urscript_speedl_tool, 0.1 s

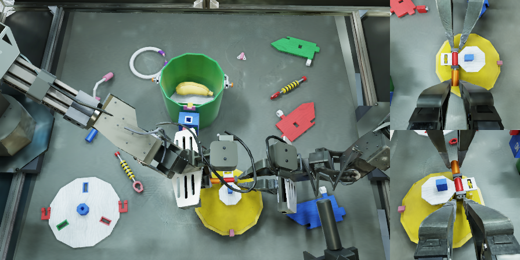R 97 760 249, -87 50 4, 4 0 100, 8. L 22 752 247, 49 87 3, 5 1 -100, 11. Camera 836, -1 90 44, 100 1 0

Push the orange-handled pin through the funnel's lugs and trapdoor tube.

speedl(in_tool([0.001, 0.008, 0.007, 0.12, -0.04, -0.06]), a=5) # right
rq_move(224) # right
speedl(in_tool([-0.012, -0.004, 0.005, 0.05, -0.10, -0.04]), a=5) # left
rq_move(255) # left
